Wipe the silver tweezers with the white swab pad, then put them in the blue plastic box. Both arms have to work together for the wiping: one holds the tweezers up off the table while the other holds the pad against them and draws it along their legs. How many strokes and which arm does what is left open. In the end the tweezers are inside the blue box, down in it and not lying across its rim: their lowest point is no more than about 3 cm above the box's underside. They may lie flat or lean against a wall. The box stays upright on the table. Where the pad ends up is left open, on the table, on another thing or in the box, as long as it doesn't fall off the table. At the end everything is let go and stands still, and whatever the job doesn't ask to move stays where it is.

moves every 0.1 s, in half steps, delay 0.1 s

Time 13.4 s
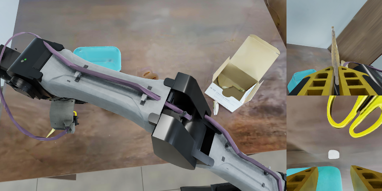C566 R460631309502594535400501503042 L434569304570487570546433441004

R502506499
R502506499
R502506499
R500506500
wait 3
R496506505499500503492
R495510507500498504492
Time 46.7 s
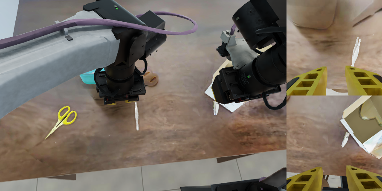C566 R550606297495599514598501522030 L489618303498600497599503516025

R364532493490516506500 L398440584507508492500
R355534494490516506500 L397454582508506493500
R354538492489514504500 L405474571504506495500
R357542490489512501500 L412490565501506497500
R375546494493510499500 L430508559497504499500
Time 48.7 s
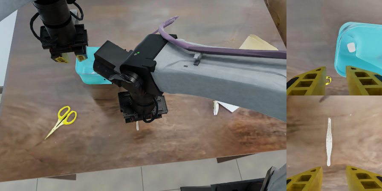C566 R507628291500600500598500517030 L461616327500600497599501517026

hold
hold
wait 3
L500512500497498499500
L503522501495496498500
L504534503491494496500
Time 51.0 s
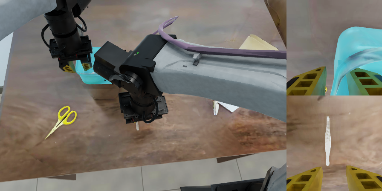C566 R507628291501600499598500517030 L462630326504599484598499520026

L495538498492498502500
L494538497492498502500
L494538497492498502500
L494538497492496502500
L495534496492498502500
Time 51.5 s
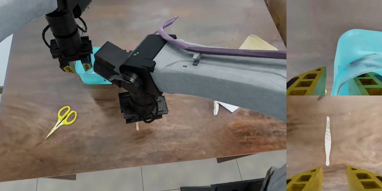C566 R507628291501600499598500517030 L462632327504599483598500521026

L495522496
L498508497
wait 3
L499500498
L499502498
L499504498
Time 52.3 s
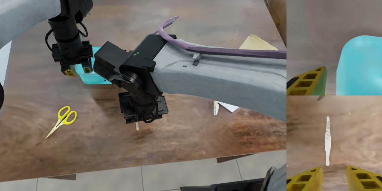C566 R507628291501600499598500517030 L461635326503598480598501521026

L500504500500498500500
L500504500
L500504500500500500500
L500504500
L501504502498500501500
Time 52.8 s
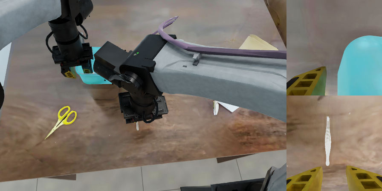C566 R507628291501600499598500517030 L461636325503598480598501521026

L500506500
L500506500
L500508500
L500510500
L500512500497500502500
L499514498
L499514498
L500500500500500500500
hold
hold
hold
L500498500
L500496500
L501496502
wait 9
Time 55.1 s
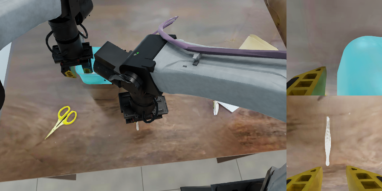C566 R507628291501600499598500517030 L461636326503598479598501521026

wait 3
R496504500501502502500
R494510501501506502500
R489514501502508503500
R491514500501508502500
R493516499501508502500
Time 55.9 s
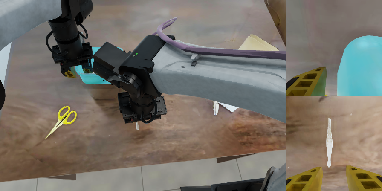C566 R506629291500600500599500515030 L461636326503598479598502521026

R494518497500508500500
R494520497500508500500
R495522496500508500496
R495522496500508500500
R497522495500508500500
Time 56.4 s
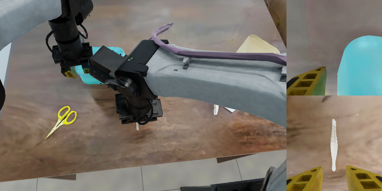C566 R504632291499600500599501512027 L461636326503598479598502521026

R503524494499506498500
R508526493
R512526493
R510526494
R507524496
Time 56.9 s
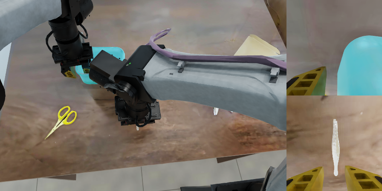C566 R504635290500600500599500510027 L461636326503598479598502521026

R505522497
R505522497
R507524496
R507524496
R507524496
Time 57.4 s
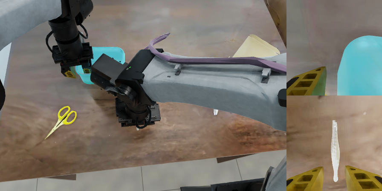C566 R504637291499600500600501510027 L461636326503598479598502521026

R507522496
R507522496
R509526495
R500500500500500500500
hold
R500498500
hold
R498502501501500502473 L500500500502500499508
R498504501501500502473 L500500500502500499508
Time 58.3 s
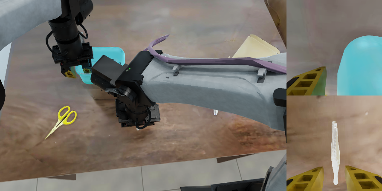C566 R504638291499600500600501510011 L461636326503598479598502521029

R498504501501500502490 L500500500502500499515
R498504501500500500495 L499500498500500500511
L498500497500500500516
L496500497500500500510
R500502500 L495498498500500500516
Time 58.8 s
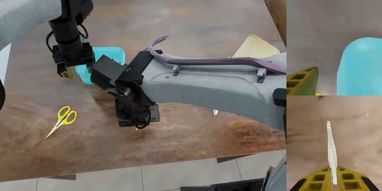C566 R504638291499600501600501510004 L461636326503598480598501522053

R502500499 L495498498500498500511
R503482501 L494498501500498500516
R505464502501500502497 L494498501500498500510
R504436507504502516497 L492498502500498500516
R505412513509502529497 L493498504502498499511
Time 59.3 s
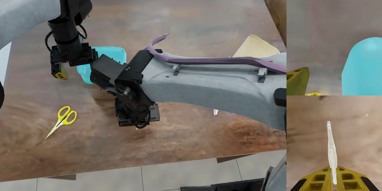C566 R503636291499600501600501510004 L461636326503598479598502522077

R497380531523502558497 L495498503502498499517
R487366551533502580497 L495498503502498499511
R486360561542500596497 L497498504502500499506
R478358567550498603497 L497498504
R480358564556494601497 L497488504505502502500
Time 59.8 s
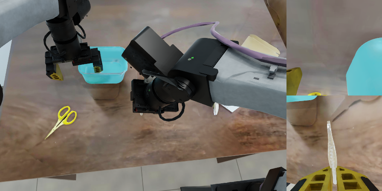C566 R507616298461590520592538508004 L460636326504598479597501523093

R481352561562490600497 L497476506508502502500
R481342561575488598497 L497458506514504504500
R482332563585488595497 L495438507519506505500
R483320555595488593497 L496416509524508507500
R487308551606488592497 L495402512526508506500
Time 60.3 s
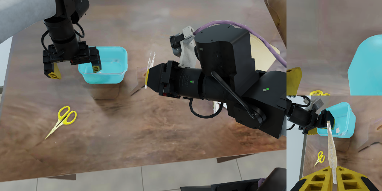C566 R508600309425548545563573526004 L459632326502599484597502522093

R492306534614488590497 L510406513529510507486
R498302522622490588497 L523416508527510508486
R491398533590492564497 L548436508526512506464
R485488547562494541497 L566450512525512504472
R492502532543496529497 L575466516522510502463
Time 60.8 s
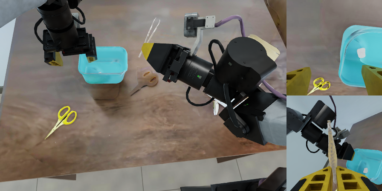C566 R504590319416501554537573557004 L464620327498600499599502516053

R502480508534496520497 L580472517521510500477
R508412486538494523497 L554480516516506500487
R508398486538494523497 L527494512510502501500
R508422486528494517497 L506502510
R508438489523496512497 L501502511
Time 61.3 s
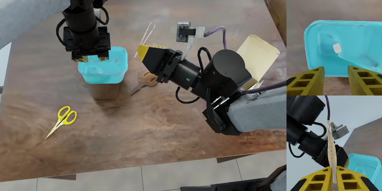C566 R504594322415494553534571562004 L474616327499600506599500511031

R506450490519496510497 L500502512
R505468493513498507497 L500502509
R503488496505498502497 L500502509
L502502508
R500506500 L503502505
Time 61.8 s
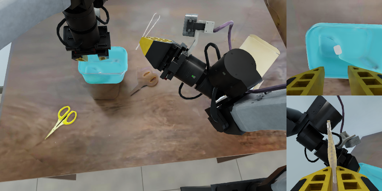C566 R504587321415485550529567569004 L474616328498600508599501511031

R500508500
R501508502
R501508502
R501508502
R500508500
R500506500
R500506500
R500504500
hold
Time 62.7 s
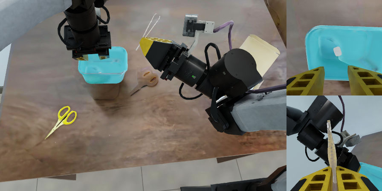C566 R504587321415486551530567568004 L474616329498600508599501511031

hold
hold
hold
R504572500462502469497 L487500498497496499500
R511646499422504438497 L476500495495492498500
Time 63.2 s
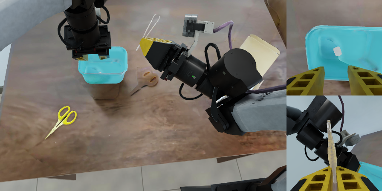C566 R504589321415489551531568566004 L474616329498600508599501511031

R528668484399504417497 L463500491490488499500
R544670471389504404497 L449500487487486498500
R550640470393502402497 L436500480485482497505
R553610468396500400497 L430500473482480496505
R548586480403496403497 L450494473486486496500
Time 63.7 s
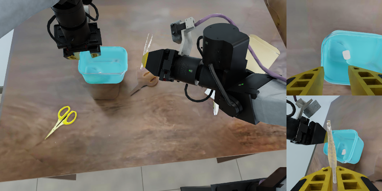C566 R507606320423548542562572531004 L465619329498600502598502521035

R544576492405494407497 L474482478494492497500
R529592511413492413497 L496474480
R521602518423492424497 L501474481
R512608518440492442497 L501474481
R505600518458494457497 L501474481
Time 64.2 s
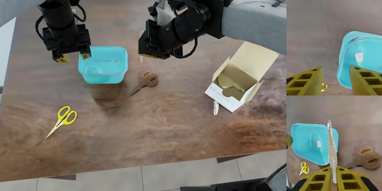C566 R506615331451587512587548510004 L461619329498600500597502525035

R504592507469496469497 L502476483
R500586500477498476497 L503486489
R496576493482500480497 L502498492
R491568496487500484497 L503508496
R484552495490500490497 L502508499
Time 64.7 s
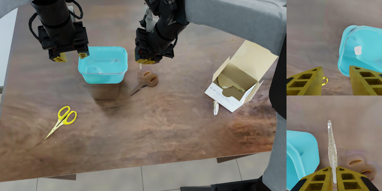C566 R506629333463593500593537506004 L461616327499600500597501525035

R478540494491500491497 L501506502
R477530492493502492497 L499506503
R476524495494502494497 L499506503
R480522493493504492497 L499506503
R478522494493504495497 L499504503
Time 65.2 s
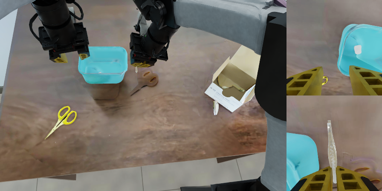C566 R502631333464593499593536507004 L461616327499600500597501525035

R480524493492504493497 L499504503
R481526490492504493497 L499504503
R480526493493502492497 L499504503
R479524491493502492497 L499504503
R484524493493502492497 L499504503
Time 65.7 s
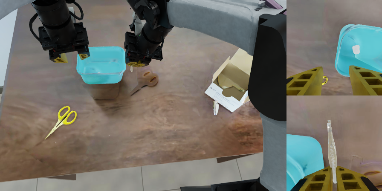C566 R498631333464593500593536507004 L461616327499600500597501525035

R491524491492502493497 L499504503
R498526492492502493497
R498526492492502493497
R498526492492504493497
R498526492492504493497
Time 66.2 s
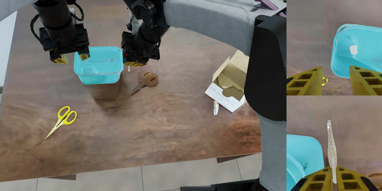C566 R497631333464593500593536507004 L461616327499600499597501525035

R500522491492502493497
R500514491495500496497
R500502496
hold
hold
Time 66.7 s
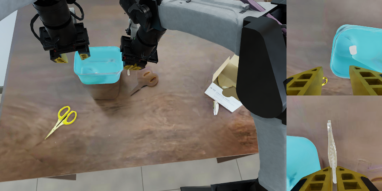C566 R497634332466594496594534505004 L461616327499600500597501525035

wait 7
L503510501499500498500
L504520503
L506534503496498497500
L508548502494498497500
L506558499491496496500
L504560495491496496500
L506556494493496495500
L505552497493496495500
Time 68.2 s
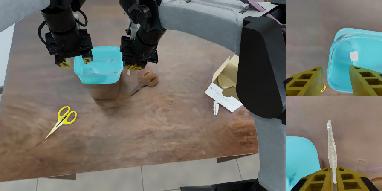C566 R497634332466594496594534505004 L462624327499600497597501525035

L505550497494496497500
L503548496494496497500
L499538494495496498500
L499534494496496497500
L500532496
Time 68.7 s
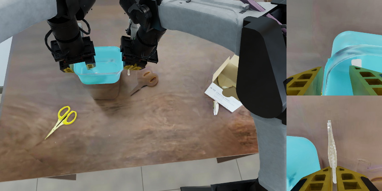C566 R497634332466594496594534505004 L463630327500600495597501526035

L499528494
L497528495
L498528497
L498530492495498498500
L497532490493498499500
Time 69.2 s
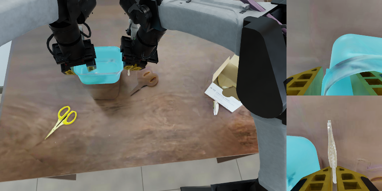C566 R497634331466594496594534505004 L463633327500600495597501526035

L496528489493498499500
L496522489495498498500
L497516490495498498500
L498514492
L498512492
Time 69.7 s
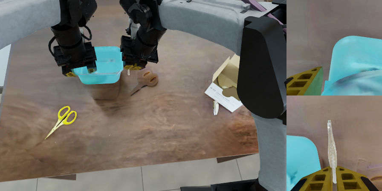C566 R497634332466594497594534505004 L463635327500600494597502526035

L496512493
L496512493
L497510495
L498506497
hold
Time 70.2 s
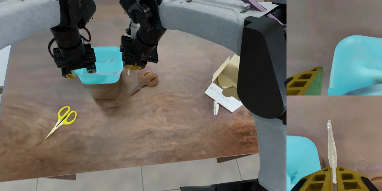C566 R497634332466594497594534505004 L462636326501600492596501526035

hold
hold
hold
L500498500500500500508
L500500500500500500508
L498500501500500500512
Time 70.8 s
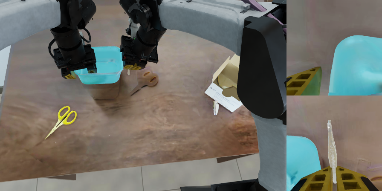C566 R497634332466594497594534505004 L462636326501600492596501526042

L497500502500498500508
L497500502500498500513
L495500503500498500509
L495500503500498500513
L497500502500498500509
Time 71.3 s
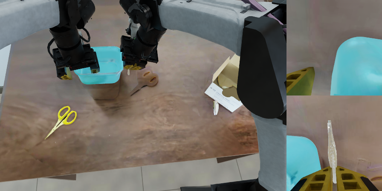C566 R497634332466594497594534505004 L462636326501600492596501528062

L497500502500500500513
L497500502500500500509
L497500502500500500513
L497500502500500500508
L497500502500500500513
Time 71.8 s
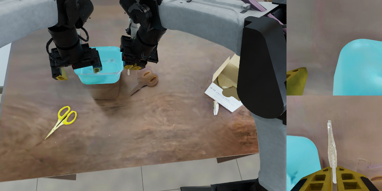C566 R497634332466594497594534505004 L461636326501600492596501528082

L497500502500500500509
L498500501500500500505
hold
hold
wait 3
L501500502500500500483
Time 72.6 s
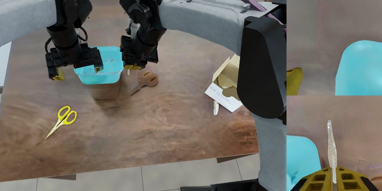C566 R497634332466594497594534505004 L460636327501600492596501529090

L501500502500500500483
L500500500500500500491
hold
hold
hold
L503500501500502500484
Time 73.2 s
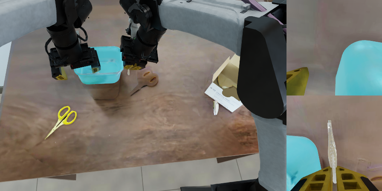C566 R497634332466594497594534505004 L460636327501600492596501529074

L503500501500502500484
L506500499500502500482
L510498497500502500491
L511500496500504500495
L514498497
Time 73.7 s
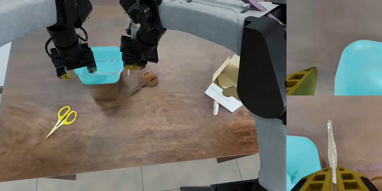C566 R497634332466594497594534505004 L461636326502600491596501529051

L511498496500504500505
L511498496500504500505
L510498497
L510500497
L510500497
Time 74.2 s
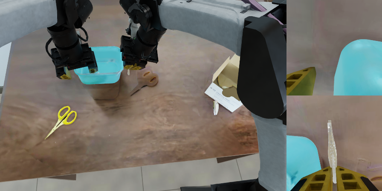C566 R497634332466594497594534505004 L461636326502600491596501529055

L508498498
L506498499500502500508
L503500501500500500508
L498498501500500500505
hold
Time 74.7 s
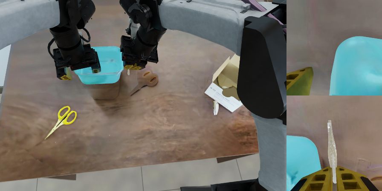C566 R497634332466594497594534505004 L462636326502600491596501527062

hold
hold
L498500501500500500507
L498500501502500499507
hold
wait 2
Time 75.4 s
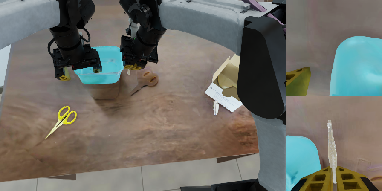C566 R497634332466594497594534505004 L462636326502600491596501527069

hold
L500500500500500500508
L499500498500500500508
hold
hold
hold
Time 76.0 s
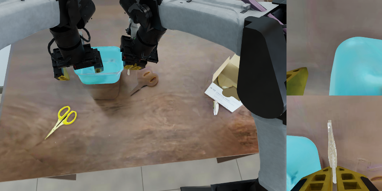C566 R497634332466594497594534505004 L462636326502600492596501527076

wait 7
L500492496
L498484492497500502500
L497470490
L496456489497502504500
L496438493500504504500
L497420504506508503500
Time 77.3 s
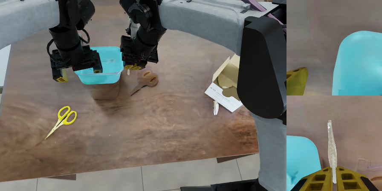C566 R497634332466594497594534505004 L461636324500599488596503527076

L501404511513512502495
L502396508514514501495
L511400512516516500475
L519406517516516500478
L516430516513512499488
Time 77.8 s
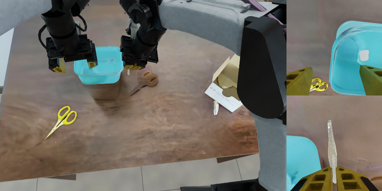C566 R497634332466594497594534505004 L463622326500600494598501520051

L509452509510508501500
L500472500505504502500
L498476501
L499476503
L499476503
